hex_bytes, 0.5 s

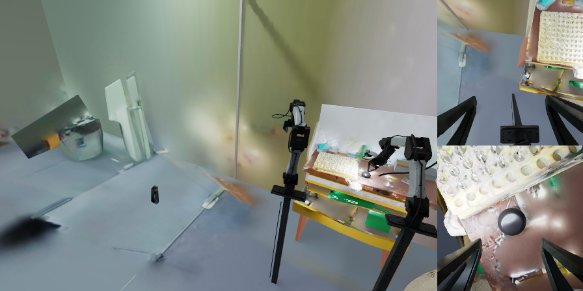R 1079 785 1323, -19 95 26, 83 1 55, 85. L 522 540 1400, 21 87 44, 90 0 -44, 98. Camera 866, 0 42 91, 100 0 0

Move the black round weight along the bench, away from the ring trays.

81E80C9498018117F2216800800800800800800000
